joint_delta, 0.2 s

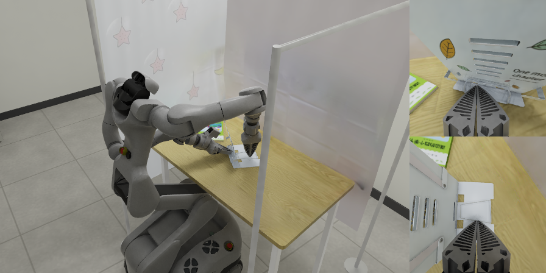R joints 35 -26 -125 -89 93 -52 7, 547 -81 38, 15 13 -98, 88 -46 7, 0. L joints 95 -4 26 -133 10 55 7, 490 18 18, 81 -18 -56, -22 -98 0, 0. Camera -561 -1200 1218, 48 67 -56, 81 -59 0

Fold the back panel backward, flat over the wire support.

R567392479389456524532500 L497498500502500515499500
